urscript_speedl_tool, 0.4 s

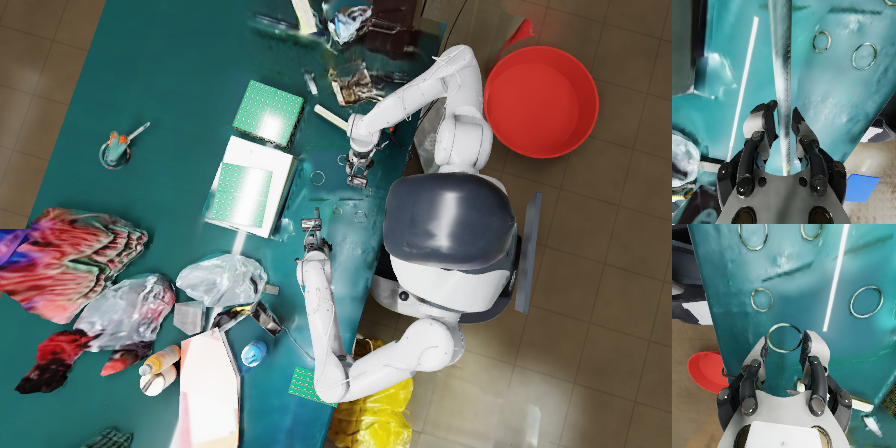R 75 1423 297, -4 93 -37, -97 6 25, 47. L -65 1412 39, 0 91 42, 100 -3 6, 18. Camera 1505, 0 100 7, 100 0 0

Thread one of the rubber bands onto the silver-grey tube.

speedl(in_tool([0.139, 0.046, -0.030, 0.07, 0.36, 0.01]), a=5) # right
rq_move(162) # right
speedl(in_tool([-0.059, -0.009, -0.109, -0.07, 0.44, 0.15]), a=5) # left
rq_move(255) # left
